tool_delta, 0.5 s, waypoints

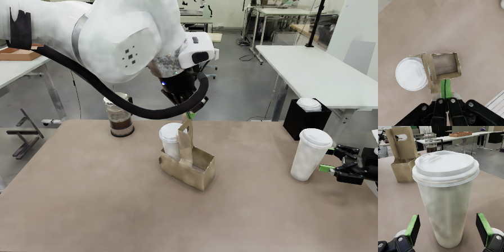R 423 474 486, -86 18 47, 48 1 88, 82. L 7 297 468, 25 91 32, 78 0 -62, 0. Camera 569, 0 58 81, 100 -1 0

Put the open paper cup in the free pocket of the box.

R507500543499500500500 L473559480492496520499
